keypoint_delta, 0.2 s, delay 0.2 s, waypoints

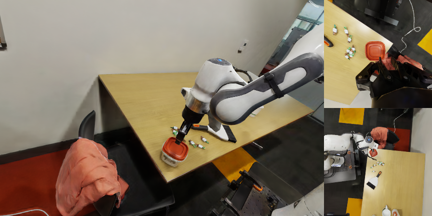R 222 484 517, 0 100 0, -43 0 -90, 40. Camera 662, 17 56 81, 96 -29 0

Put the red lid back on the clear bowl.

R499499500503500504499500495
